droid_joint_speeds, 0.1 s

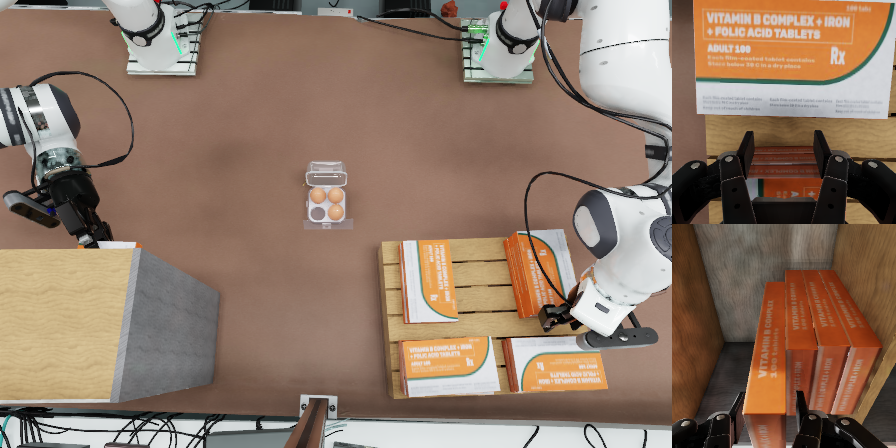R joints 8 14 -9 -129 142 118 -67, 705 -402 311, 84 54 0, 0 0 -100, 44. L joints -17 45 22 -79 -19 134 3, 801 507 170, 26 1 -97, 8 -100 1, 57. Camera 876 35 1040, -32 0 -95, -2 100 0

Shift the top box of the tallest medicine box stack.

[0.02, -0.27, 0.04, -0.35, 0.08, -0.02, -0.13, 0.50, -0.13, -0.33, 0.03, -0.56, 0.04, 0.24, 0.01, 0.35]
